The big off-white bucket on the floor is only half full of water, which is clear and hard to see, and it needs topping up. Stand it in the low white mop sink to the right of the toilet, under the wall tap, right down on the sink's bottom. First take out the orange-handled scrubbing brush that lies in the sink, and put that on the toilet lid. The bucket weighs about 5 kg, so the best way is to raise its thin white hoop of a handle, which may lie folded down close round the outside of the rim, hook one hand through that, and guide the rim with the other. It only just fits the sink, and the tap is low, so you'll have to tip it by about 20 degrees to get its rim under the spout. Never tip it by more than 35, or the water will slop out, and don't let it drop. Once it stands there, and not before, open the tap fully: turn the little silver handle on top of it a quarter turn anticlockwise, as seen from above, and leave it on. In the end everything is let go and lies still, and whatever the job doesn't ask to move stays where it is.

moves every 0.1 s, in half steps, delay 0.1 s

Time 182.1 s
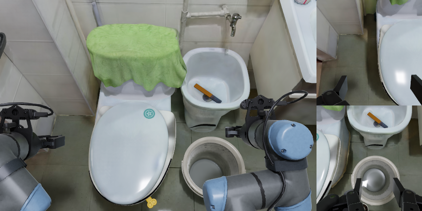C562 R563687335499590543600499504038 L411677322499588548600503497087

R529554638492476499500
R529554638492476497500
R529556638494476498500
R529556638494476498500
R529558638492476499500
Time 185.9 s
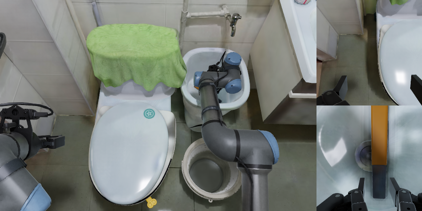C562 R582813436491600496567509574038 L411677322499588548600503497087

R506542500
R504532502
R504520502
R502516502
R502508502
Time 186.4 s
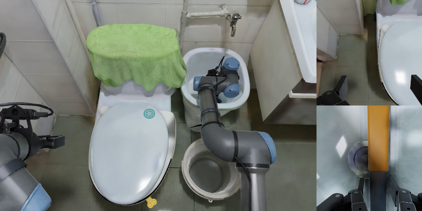C562 R583822436491600496567509574038 L411677322499588548600503497087

hold
R500500500
R500500500
hold
hold
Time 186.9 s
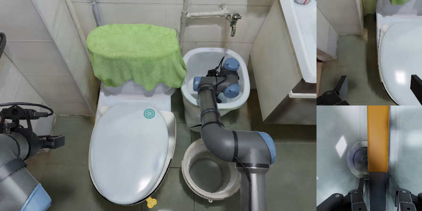C562 R583822436491600496567509574038 L411677322499588548600503497087

hold
hold
R500500498500500500462
R500500498500500500462
R500500498500500500462
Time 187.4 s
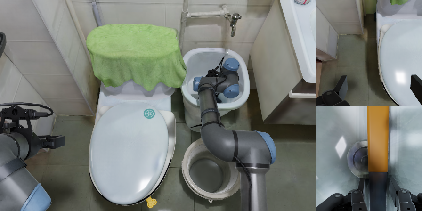C562 R583822436491600496567509574026 L411677322499588548600503497087

R500496500498500500474
R502494502500500500474
R502496502500500500474
hold
R502496502
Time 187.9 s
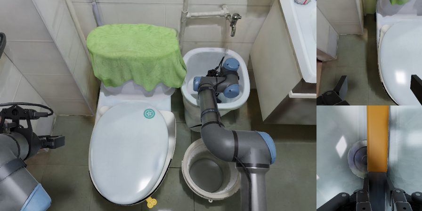C562 R583822436491600496567509574026 L411677322499588548600503497087

R502496502
R502496502
R502484500
R500472500
R500440498
R500418496
R499386490500502500490
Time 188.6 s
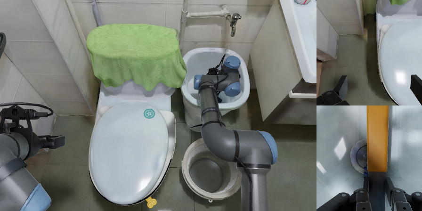C562 R583816435491600496567509574026 L411677322499588548600503497087

R499372486502504500490
R495358478504512500490
R494356474508516501490
R492352465510520501490
R492350463510520501490
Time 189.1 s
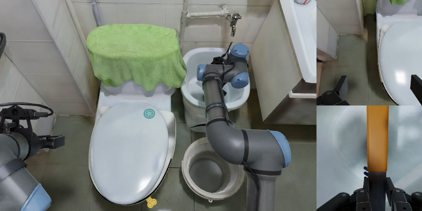C562 R582786431491600499572507569026 L411677322499588548600503497087

R485352455510524501490
R479356451510526501490
R460372431506528500490
R447384418504530502490
R428412399500532502490
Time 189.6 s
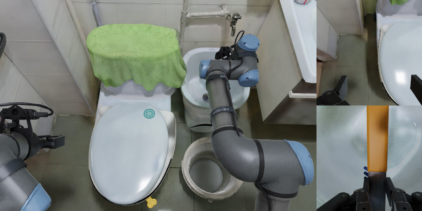C562 R577755418491599508584503554026 L411677322499588548600503497087

R419428393498534502490
R409454386496534502490
R407466386494532502490
R403478386494532502490
R401482385494530502490
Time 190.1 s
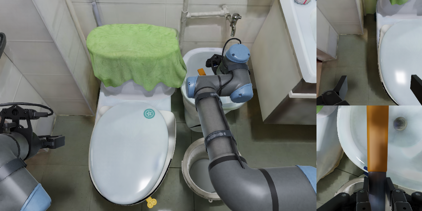C562 R555741391492599506596506527026 L411677322499588548600503497087

R395486389494530502490
R393490393494528502490
R386494400496528502490
R382498404498528502490
R375502412498526502490
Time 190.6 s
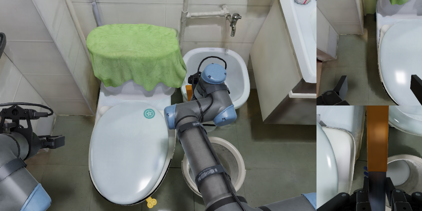C562 R533740368491600504599508506026 L411677322499588548600503497087

R373504416498524500490
R369510423498522500490
R366512429500522500490
R366516433500522500490
R366516433500522500490
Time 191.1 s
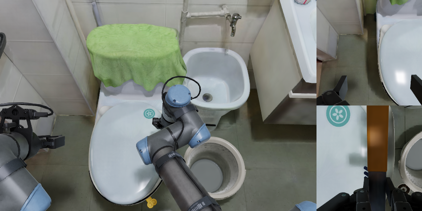C562 R500742349492600505599509486026 L411677322499588548600503497087

R368518433500520500490
R370520436500520500490
R399536449500516500490
R424552461500512500490
R463562480
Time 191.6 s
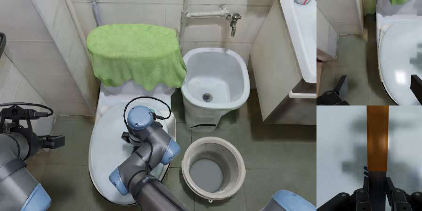C562 R475747336492600506596509473026 L411677322499588548600503497087

R481560491
R498558500
R500556498
R500542498
R500530498
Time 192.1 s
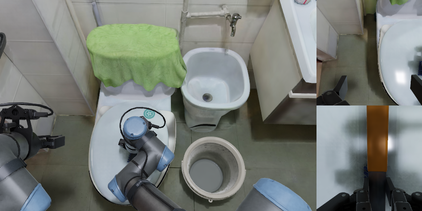C562 R472760335492600506595509471026 L411677322499588548600503497087

R500514500
R502508500
hold
hold
R500500500500500500540
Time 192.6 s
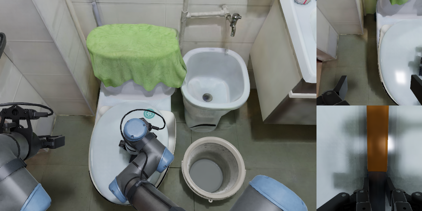C562 R472763335492600506595509471026 L411677322499588548600503497087

R500498500500500500540
R502482500500502500540
R504466500500502502540
R514426501502506506540
R522400499501506510527
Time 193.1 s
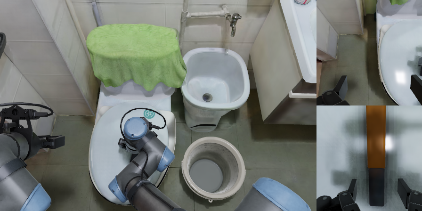C562 R473758334491599506595510470074 L411677322499588548600503497087

R569406494503514518514
R609436491504518524500
R645474487504522530500
R649490488504522532500
R653502486504522532500
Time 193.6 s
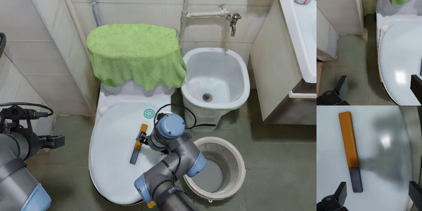C562 R493744333476597510587526459087 L411677322499588548600503497087

R653500486506524532500
R651504484506524532500
R651510482504524532500
R646524473504524532500
R642534469504524534500
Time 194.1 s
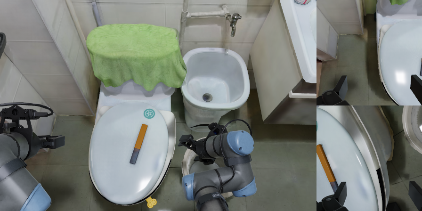C562 R532746329453586522566550445087 L411677322499588548600503497087

R629552458506526536500
R621562452506526536500
R604580441504526534500
R592588438504524534500
R576600435504524532500
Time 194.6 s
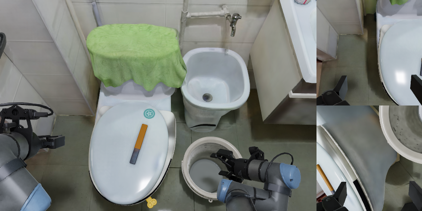C562 R557759319438570535540566437087 L411677322499588548600503497087

R572602433504524532500
R560606434504522530500
R554606435504520530500
R534610440504518526500
R524612445502518524500
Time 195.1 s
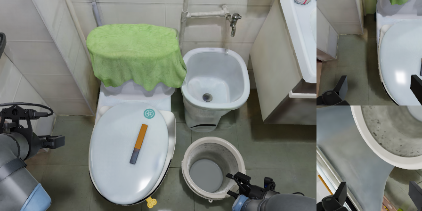C562 R571783304430552549511575435087 L411677322499588548600503497087

R497612456503514520500
R482610461501512518500
R470598468501510514500
R472586472501508512500
R479560483501506508500
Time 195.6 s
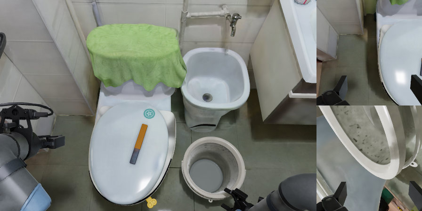C562 R569809294429540557492576436087 L411677322499588548600503497087

R487540489
R494518496
R498508498
hold
hold
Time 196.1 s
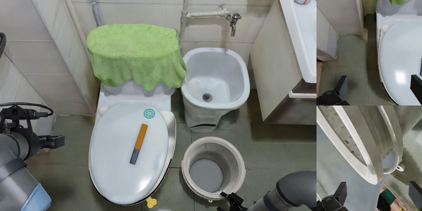C562 R567814292429539558490576436087 L411677322499588548600503497087

hold
hold
R496504502504500500500
R494510504508500499500
R488518507512500499500
R486522507514500497500
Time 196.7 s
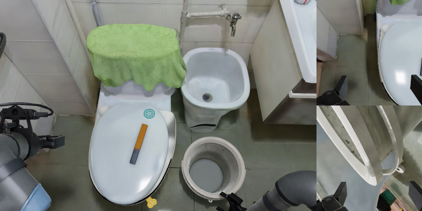C562 R567816293429537560490579440087 L411677322499588548600503497087

R483524509516500497500
R484524507516500497500
R479524513514500499500
R475522516512500499500
R475518518506500500500
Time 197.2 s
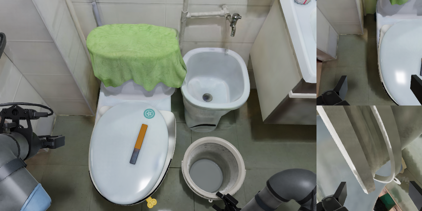C562 R563821295430531564492586449087 L411677322499588548600503497087

R479512517
R485508511
R490506507
R494498504
R496492502
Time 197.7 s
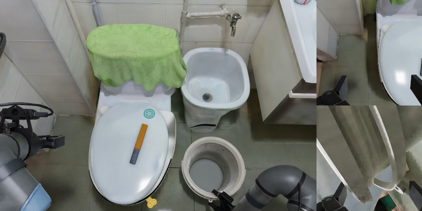C562 R559823298430530565491587451087 L411677322499588548600503497087

R498484500
R500480500
R500472500
R500470500
R498462498
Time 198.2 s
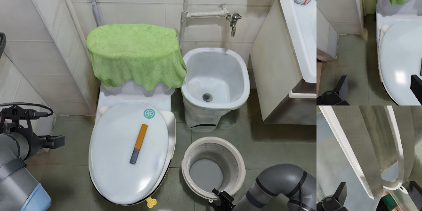C562 R559818298430530565491587451087 L411677322499588548600503497087

R498460496498500500500
R498448498
R500444500496500500500
R500438506
R499440510494500500500
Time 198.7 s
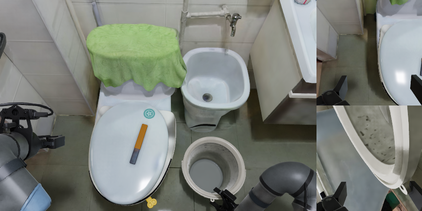C562 R559806298430531564491586449087 L411677322499588548600503497087

R501442518
R503444522494500502500
R502452524
R502458524494500502500
R501470520
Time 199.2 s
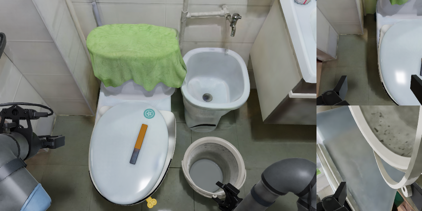C562 R560795303430533563491584446087 L411677322499588548600503497087

R501476516
R500488506
R500494502
hold
hold
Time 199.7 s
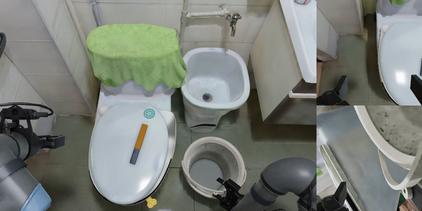C562 R560792305430534563491583445087 L411677322499588548600503497087

hold
R500496504498502498460
R501492508498506496460
R505484518499512492460
R508480527499518488463
R510478535497520486480
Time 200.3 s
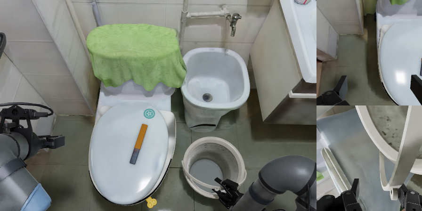C562 R561789307434537566491583445051 L411677322499588548600503497087

R510478539497522486487
R511474547497522486500
R511472555497522486500
R512470563497522486500
R514472567499522486500
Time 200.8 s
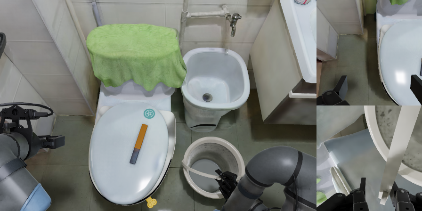C562 R563783319453546576491583444034 L411677322499588548600503497087

R514476569499522486500
R514480567499520486500
R512486559499518488500
R511490553499516490500
R509494551499512492500
